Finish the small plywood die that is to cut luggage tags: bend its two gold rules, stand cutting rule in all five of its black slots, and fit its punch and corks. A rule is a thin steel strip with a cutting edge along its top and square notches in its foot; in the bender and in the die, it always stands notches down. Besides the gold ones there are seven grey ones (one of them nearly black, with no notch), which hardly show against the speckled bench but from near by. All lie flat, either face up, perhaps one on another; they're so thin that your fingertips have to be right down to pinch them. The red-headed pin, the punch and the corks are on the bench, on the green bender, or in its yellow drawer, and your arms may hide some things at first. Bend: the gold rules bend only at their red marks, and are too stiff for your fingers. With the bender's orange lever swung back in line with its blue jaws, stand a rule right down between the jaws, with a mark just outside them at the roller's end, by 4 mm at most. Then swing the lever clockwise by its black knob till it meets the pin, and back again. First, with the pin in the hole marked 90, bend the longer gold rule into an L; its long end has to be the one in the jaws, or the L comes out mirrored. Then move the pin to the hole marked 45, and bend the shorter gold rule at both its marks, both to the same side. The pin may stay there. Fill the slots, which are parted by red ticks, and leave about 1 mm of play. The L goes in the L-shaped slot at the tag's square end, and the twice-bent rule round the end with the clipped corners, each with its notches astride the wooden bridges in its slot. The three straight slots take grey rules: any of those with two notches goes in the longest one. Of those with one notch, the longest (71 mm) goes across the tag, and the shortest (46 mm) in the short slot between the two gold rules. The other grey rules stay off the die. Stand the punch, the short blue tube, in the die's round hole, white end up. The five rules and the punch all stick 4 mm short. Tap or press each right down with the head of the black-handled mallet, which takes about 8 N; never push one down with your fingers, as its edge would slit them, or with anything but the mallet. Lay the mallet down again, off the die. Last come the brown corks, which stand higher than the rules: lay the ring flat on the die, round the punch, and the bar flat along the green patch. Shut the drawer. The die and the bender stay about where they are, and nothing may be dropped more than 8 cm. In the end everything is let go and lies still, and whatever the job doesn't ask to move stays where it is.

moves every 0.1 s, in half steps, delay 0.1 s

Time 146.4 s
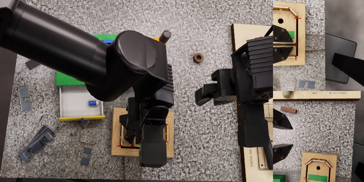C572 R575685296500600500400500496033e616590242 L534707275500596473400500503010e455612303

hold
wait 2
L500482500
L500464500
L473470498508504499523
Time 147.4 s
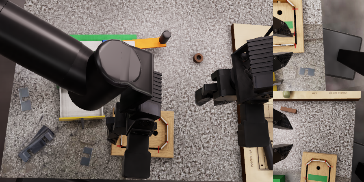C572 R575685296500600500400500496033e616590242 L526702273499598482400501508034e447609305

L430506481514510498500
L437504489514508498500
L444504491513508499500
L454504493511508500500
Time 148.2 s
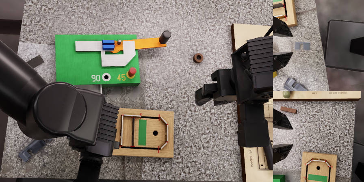C572 R575685296500600500400500496033e616590242 L507704270500600499402500518034e435607304

L497512499
L498514501
L498514501
L497514499
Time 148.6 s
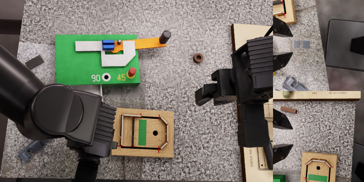C572 R575685296500600500400500496033e616590242 L506706270500600499402500518034e434609304

L499514498
L499512498
L499508498
hold
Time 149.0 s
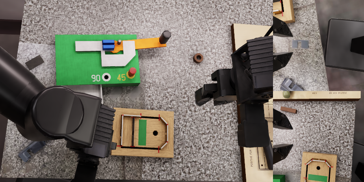C572 R575685296500600500400500496033e616590242 L506709270500600499402500518034e435610303

hold
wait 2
L500510500
L503516501
L500518500
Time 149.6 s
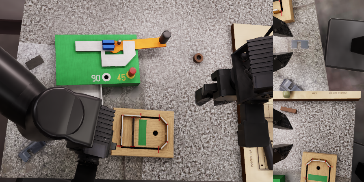C572 R575685296500600500400500496033e616590242 L506710270500600499402500518034e435610303

L500514500
L499514498
L502508499
L499508498
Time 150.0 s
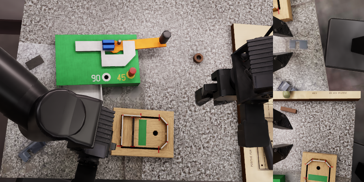C572 R575685296500600500400500496033e616590242 L506713270500600499402500518034e436612303

L497510499
L495510498
L497504499
hold
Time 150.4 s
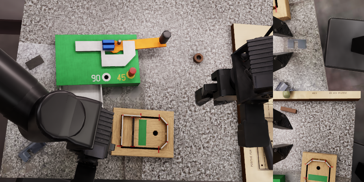C572 R575685296500600500400500496033e616590242 L506714269500600499402500518034e436612303

L500500500500500500479
L500500500500500500479
L498502501500500500483
L494502500501498502493
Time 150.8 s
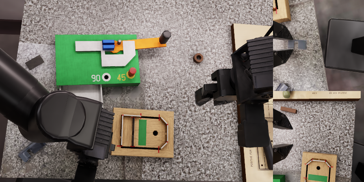C572 R575685296500600500400500496033e616590242 L507714269501600499402501519021e436612303

L494502500501498502493
L496502500501500502493
L496502500
L496502500
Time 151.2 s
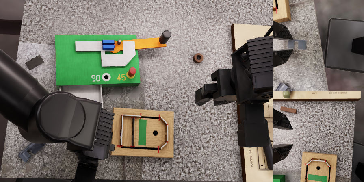C572 R575685296500600500400500496033e616590242 L507714269501600500402501519021e436612303

L496502500
L496502500
L496502500
L496502500
L496502500
L496502500
L496502500
L496502500
L496502500
L496502500
L496502500
L496486500
L496470500
R471500488502508510480 L503466507494504492490
R443500476507518521480 L509470516491510482490
R450502473506516519485 L504480520492506486490
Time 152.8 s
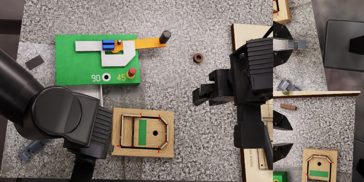C572 R571685295496600502400496500024e617590240 L506710269503600496403504522021e433610303

R449504471504516520495 L505482522492508486490
R437502472505520524500 L509480522490512480490
R449502471504516520500 L506482526491508484490
R449500471506514519500 L504482526491508482490
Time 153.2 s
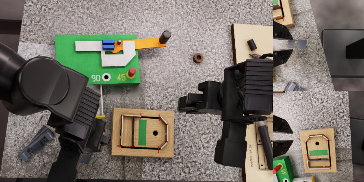C572 R559685290482598507403481512015e622594232 L507707271514598487406517529021e425604303

R439500473507518523500 L507480523491512478490
R449502471503516518500 L505484528493508483490
R449504471503516518500e510528457 L506484526492508482490
R438500471507520523500e510532451 L508480525491512478490
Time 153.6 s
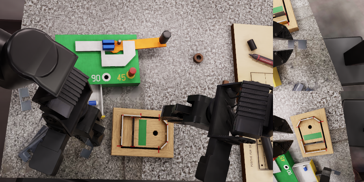C572 R548685286470594515408467522015e625597224 L508704273526594478412532535020e419601302

R446504468504516520500 L504484526495508483490
R446504468504516520500 L506484526496508480490e482498492
R439500473507520523500 L508482520492512475490
R450502467503514518500 L505486522492508482490
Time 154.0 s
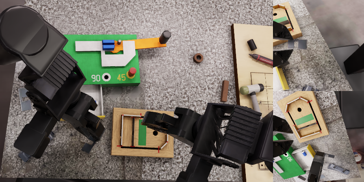C572 R537685282458587525418452531015e626602216 L509700276538588470421547540020e416599300

R449504465503514518500 L505486522495506483490
R440502471507520521500 L507480521495510476490
R446506464501516519500 L505484522494508481490
R447508466501512519500 L504486520495506483490
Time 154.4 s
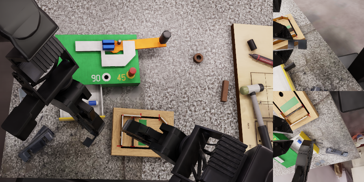C572 R525684277450580534430440538015e626606211 L510697279548579462432561542020e414599300

R451506475503514518500 L507486517496508480490
R450506469501512517500 L506486515494508481490
R465504478500508511500e489532485 L505490511497504488490
R474512489500504506500e488530496 L503496507
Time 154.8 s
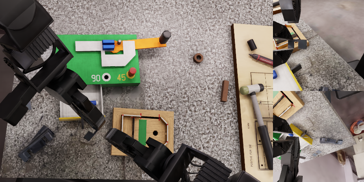C572 R517685274445573541441431542015e624612208 L511695282555571457443570543021e414599300

R479516502 L503496501
R484518504 L503496501
R487514505 L503496501
R491512504 L503496501
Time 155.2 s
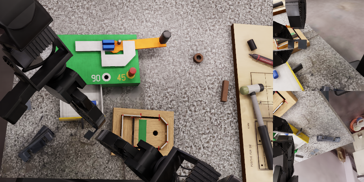C572 R513687274444571542443430543015e622616209 L511695282555571456444570543021e414600300

R493512503 L503496501
R493512503500502500500
R493512503
R492510501
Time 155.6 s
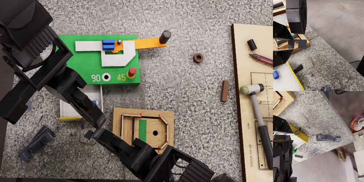C572 R511689275444571543443430543015e621618211 L511694282556571457444571543021e414600300

R496506502
R500504500
R502504499
hold
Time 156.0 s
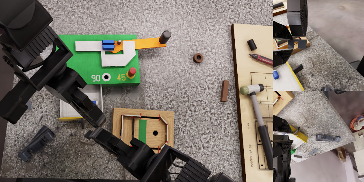C572 R510690275444571543443430543015e620619212 L511694282556571457444571543021e414599300

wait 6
R497506503
R493510505501500502500
R493510505
R493510503
R491510504
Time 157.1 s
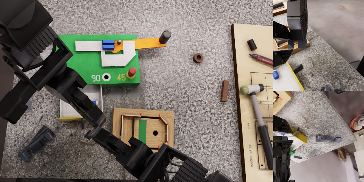C572 R509692276444571543444429543015e620621213 L511694282556571457444571543020e414599300

R491510504
R495506504501500502485
R498500501501500502485
R500500500500500500492
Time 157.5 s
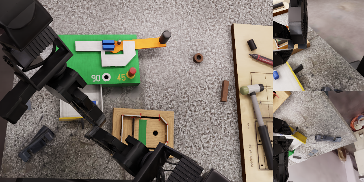C572 R508694277444570543444429543005e619622214 L511694282556571457444571543020e414599300

hold
hold
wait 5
L500500500500500500514
L500500500500500500514
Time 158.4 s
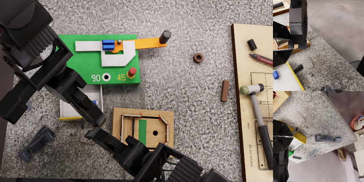C572 R508694277444570543444429543002e619622214 L511694282556571457444571543021e414599300

L500500500500500500512
L500500500500500500505
hold
hold
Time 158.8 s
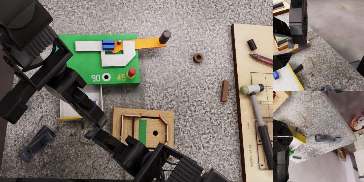C572 R508694277444570543444429543002e619622214 L511694282556571457444571543033e414599300

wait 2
L497498503
L495494504
R522502506489506494499 L483480516
R543506515477514486499 L473466524
R555502527476520484499 L468454533
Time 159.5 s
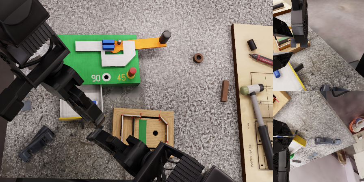C572 R511695276447575540443434549002e619622215 L509692284555571456444571543033e413598299

R550498527477518486499 L464450534
R549500523474518485499 L478468524
R550500527476518484499 L495488513
R550502527476518484499
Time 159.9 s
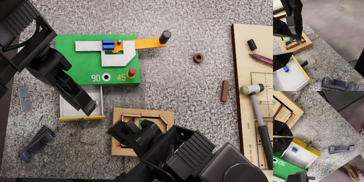C572 R522696280462588529445453569002e618620219 L504685288556571457444571543033e409594298

R550504527476518484499
R551502529476518484499
R552502526476518484499
R553502528476520484499e482504531
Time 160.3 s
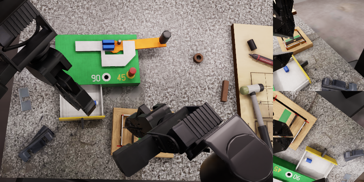C572 R532697283476596515450474583002e616619225 L504685288556571457444571543033e409594298

R547504526477518486499e482506529
R527502517486512493499
R523504514488510492499
R526508511485510491499
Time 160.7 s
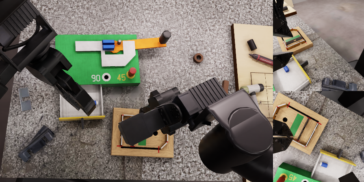C572 R540698286485599503458491590002e614619230 L504685288556571457444571543033e409594298

R526506515488508492499
R517504510491506495499
R508508508
R503512503
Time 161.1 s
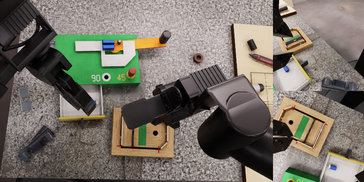C572 R544699288489599496462500592002e612619234 L504685288556571457444571543033e409594298

R503514501
R501516497
R502518499
R502518499
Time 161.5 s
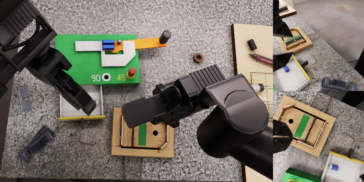C572 R544702289489599496462500593002e612620234 L504685288556571457444571543033e409594298

R502512499
R499506498
hold
hold
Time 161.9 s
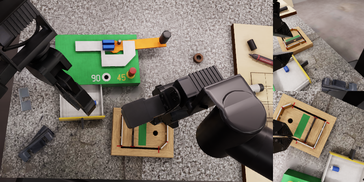C572 R544703289490599496462500593002e611621234 L504685288556571457444571543033e409594298

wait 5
R501502502499516498499
R501502502499532498499
R495502498501536502499
R495502498501538502499
R495502498498538501499
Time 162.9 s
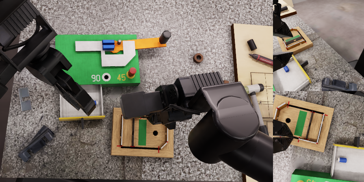C572 R546704289490599498484500599002e610623233 L504685288556571457444571543033e409594298

R491500499501536502499
R494500500501520502499
R495500498
R498498501
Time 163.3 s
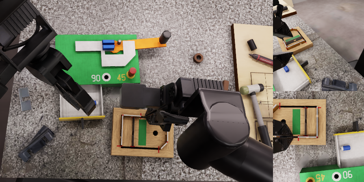C572 R545705289490599500504500600002e607627233 L504685288556571457444571543033e409594298

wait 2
R497500499
R497502499
R499506498
R502508499
R503506501501500497499
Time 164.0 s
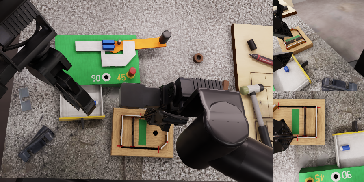C572 R545705289489599500503500600002e607627233 L504685288556571457444571543033e409594298

R504504500500500496499
R499504498499500487499
R497506499500500478499
R494504500500498485499
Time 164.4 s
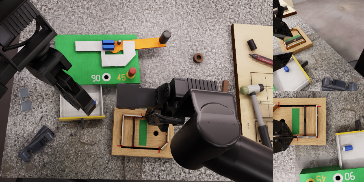C572 R545706289496600500504500600002e605627235 L504685288556571457444571543033e409594298

hold
hold
hold
hold
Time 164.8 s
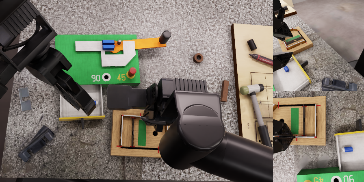C572 R544707289500600500503500600002e602627239 L504685288556571457444571543033e408593297

R501504502 L480514489509504511500
R501506502 L462526477520506522500
L458524467523508523500
L460522465523508523500
R500500500500500500514 L460524467523508525500
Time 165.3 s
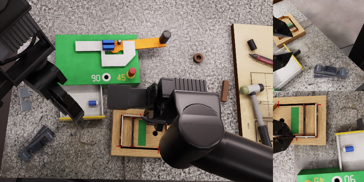C572 R544707289500600500504500600002e602627240 L496690285542584466436554554033e406592296

R500500500500500500512 L460524465521508524500
R500478500500500500509 L460524465521508524500
R500458500 L459526463521506526500
R500466504 L460526460521508526500
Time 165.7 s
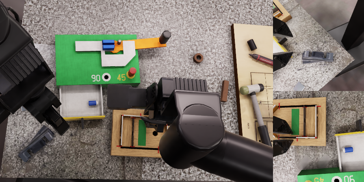C572 R544705288500600499504501600012e602626240 L487696280523595480431530565033e404592295

R503488503 L461524458520508522500
Re501508491 L477514471512506513500e502520499
Re501508491 L480514473507506512500
R500502496 L479518481512504513500
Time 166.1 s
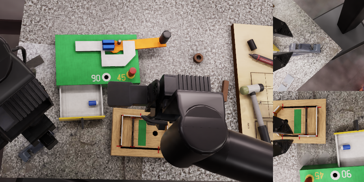C572 R544702289500600500503500600012e603625241 L480700274508599492430511571033e406595296

L481518475509504511500
L486512477506504508500
L495514487
L501516491
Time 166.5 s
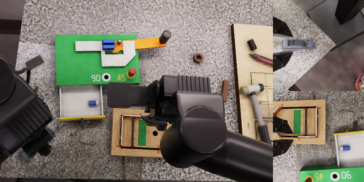C572 R544702289500600500503500600012e603625240 L476703272501600499431502573033e408598296

L500516494
L498514496
L498514496501500502500
L501514497
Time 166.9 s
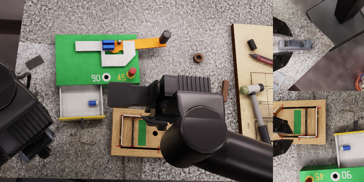C572 R544702289500600500503500600012e603625240 L476706271500600499432501573033e408599297

L501514497
L499508498
hold
hold
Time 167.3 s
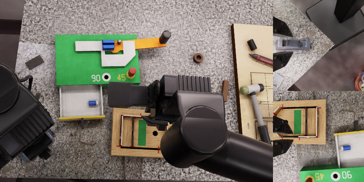C572 R544702289500600500503500600012e603625240 L476707271500600499432500573033e410600297

hold
L502510499500500500492
L502516499500500500492
L501516497500500500494
L501514497
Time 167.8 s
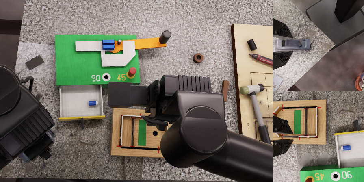C572 R544702289500600500503500600012e603625240 L476709271500600499432500573027e410601297

L501514497
L501510497
L499510498
L500510500
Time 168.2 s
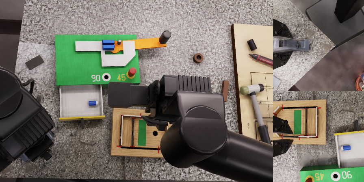C572 R544702289500600500503500600012e603625240 L476712270500600499432500573026e411602297

L500506500
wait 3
L500502500
hold
L500502500500500500487
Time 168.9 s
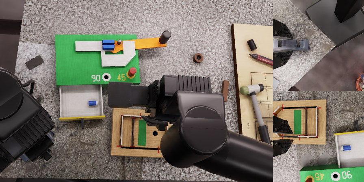C572 R544702289500600500503500600012e603625240 L476713270500600499432500573026e411603297

L502502499500500500487
L500500500500500500490
L500500500500500500492
L500500500500500500492
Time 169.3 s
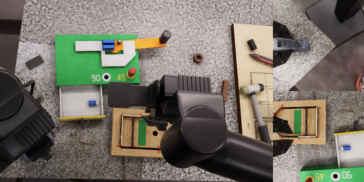C572 R544702289500600500503500600012e603625240 L476713270500600499432500573022e411603297

L500500500500500500492
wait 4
L500482500
L500466500
L508460503501488491490
L512462508500476485490
L512464508501470480490
